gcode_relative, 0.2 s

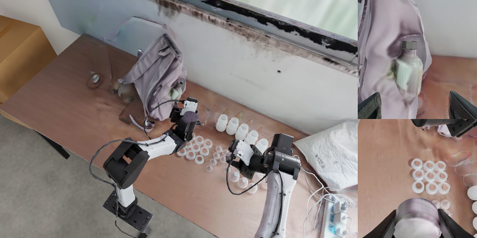R 320 -58 278, 7 75 -65, 99 4 15, 35. L 480 235 200, 82 53 -22, 46 -84 -29, 64. Camera -56 -54 1078, 45 26 -85, 50 -87 0

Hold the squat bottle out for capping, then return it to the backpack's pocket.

T1 G91 G1 X7.9 Y-4.7 Z-5.1 A-2.9 B-0.8 C0.2 S0.0
T2 G91 G1 X13.2 Y5.5 Z-8.8 A4.0 B-1.9 C1.4 S65.3
